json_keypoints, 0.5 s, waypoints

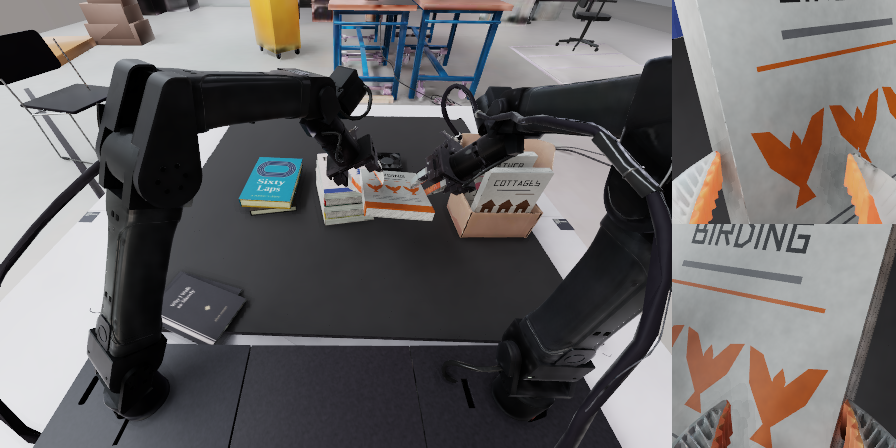R 365 -196 166, 31 56 -77, 17 -83 -53, 42. L 374 -81 172, 13 -56 -82, -11 -83 55, 48. Camera -132 -9 539, 72 0 -70, 0 -100 0
{"right": {"points": [327.5, -262.8, 258.5, 359.1, -169.7, 183.0, 370.0, -221.3, 149.6]}, "left": {"points": [357.9, -14.4, 270.0, 369.8, -109.5, 190.2, 377.4, -53.1, 153.1]}}

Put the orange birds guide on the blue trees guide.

{"right": {"points": [396.4, -208.4, 272.1, 418.6, -110.2, 199.8, 436.7, -158.9, 165.8]}, "left": {"points": [401.2, 12.4, 287.2, 415.9, -90.4, 218.3, 423.7, -39.0, 175.9]}}
